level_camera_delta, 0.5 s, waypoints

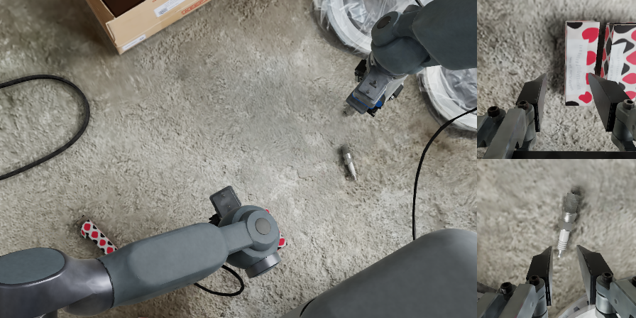R 259 1426 381, 0 100 -1, -80 0 60, 24. L 11 1429 82, -1 100 1, 87 0 49, 39. Camera 1476, 0 99 17, 100 0 0

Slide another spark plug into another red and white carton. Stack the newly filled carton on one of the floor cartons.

R501500501501505500501 L455492459501516499501
